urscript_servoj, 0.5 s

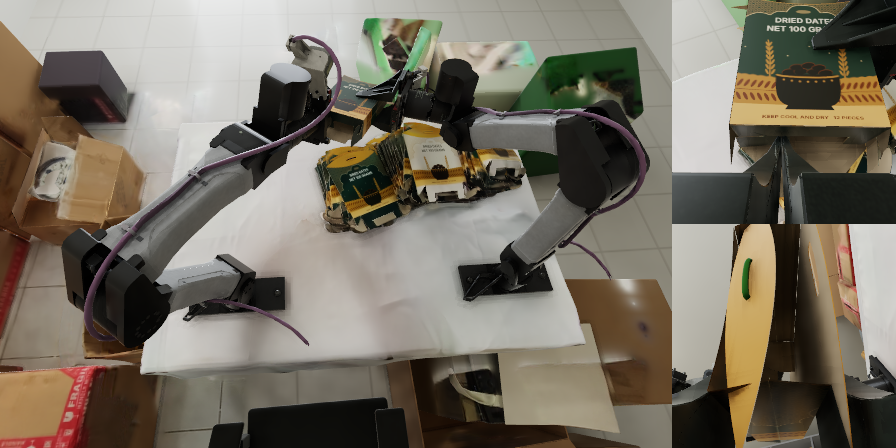R joints 26 99 53 36 -39 97, 350 14 222, 40 90 -13, -26 -2 -96, 46. L joints -37 63 54 -14 -3 -12, 291 94 246, 76 -50 -40, -48 -86 16, 0. Camera -176 132 776, 41 -7 -91, -8 -100 4
servoj([0.4618, 1.7249, 0.9328, 0.6227, -0.6804, 1.6943]) # right
rq_move(120) # right
servoj([-0.6452, 1.1052, 0.9416, -0.2516, -0.0599, -0.2019]) # left
rq_move(255) # left

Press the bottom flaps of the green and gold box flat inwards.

servoj([0.4629, 1.7258, 0.9403, 0.6037, -0.6887, 1.6834]) # right
rq_move(138) # right
servoj([-0.6428, 1.0960, 0.9372, -0.2474, -0.0571, -0.1959]) # left
